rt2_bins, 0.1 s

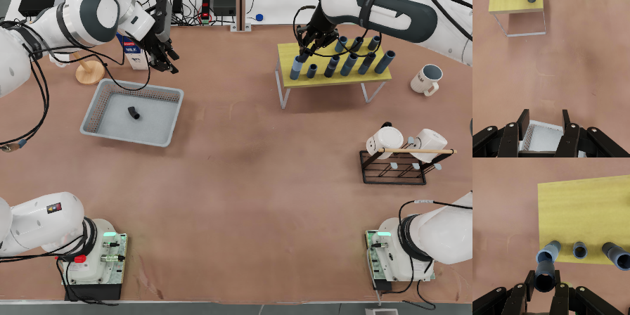R 561 -200 315, 0 19 -98, 8 -98 -19, 30. L 496 219 339, 1 -41 -91, -100 -2 0, 48. Camera -91 18 1046, 36 1 -93, 0 -100 -1

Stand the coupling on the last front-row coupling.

0 129 123 123 124 128 128 254 127 133 130 132 128 128 119
